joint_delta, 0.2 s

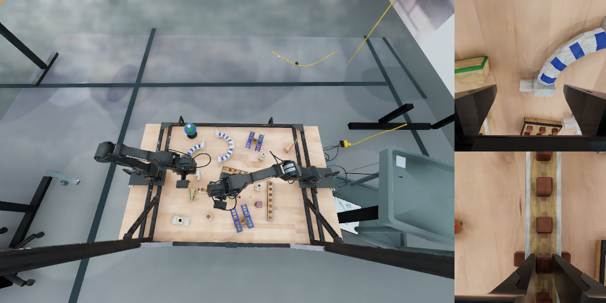R joints 14 137 121 -56 8 22, -103 71 85, 6 34 -94, 99 -17 0, 13. L joints 0 65 36 -46 0 0, -3 245 78, 1 -26 -97, 100 -1 1, 80. Camera -290 22 1046, 41 1 -91, 2 -100 0

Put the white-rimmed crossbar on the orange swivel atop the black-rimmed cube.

R473445475469494483487 L500500500500500500499
